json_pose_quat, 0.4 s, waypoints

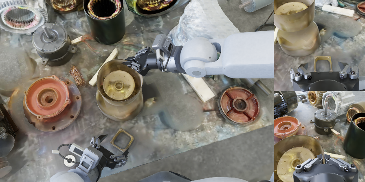R 531 -67 173, 54 53 -65, 73 -68 4, 6. L 303 51 93, 37 -53 -77, -82 -57 0, 83. Camera 132 51 1000, 33 -14 -94, -38 -92 0
{"right": {"position": [0.531, -0.067, 0.173], "rotation": [0.147, -0.830, -0.371, -0.390], "gripper": 0.006}, "left": {"position": [0.303, 0.051, 0.093], "rotation": [0.158, 0.833, -0.435, 0.303], "gripper": 0.083}}

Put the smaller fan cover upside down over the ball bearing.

{"right": {"position": [0.484, -0.146, 0.212], "rotation": [0.063, -0.694, -0.524, -0.490], "gripper": 0.000}, "left": {"position": [0.304, 0.051, 0.093], "rotation": [0.158, 0.833, -0.435, 0.302], "gripper": 0.084}}
